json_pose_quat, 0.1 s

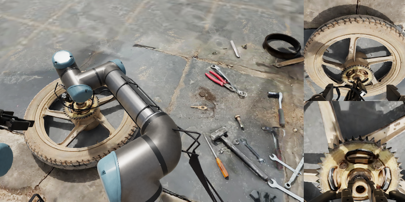R 577 352 164, 16 12 -98, -59 81 0, 28. L 331 421 352, 55 -16 -82, 29 96 0, 87. Camera -29 -69 966, 63 7 -78, 12 -99 0
{"right": {"position": [0.577, 0.352, 0.164], "rotation": [0.097, -0.309, 0.946, 0.032], "gripper": 0.028}, "left": {"position": [0.331, 0.421, 0.352], "rotation": [0.295, 0.138, 0.944, -0.042], "gripper": 0.087}}

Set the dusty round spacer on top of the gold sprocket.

{"right": {"position": [0.576, 0.351, 0.158], "rotation": [0.094, -0.309, 0.946, 0.031], "gripper": 0.000}, "left": {"rotation": [0.296, 0.138, 0.944, -0.042]}}
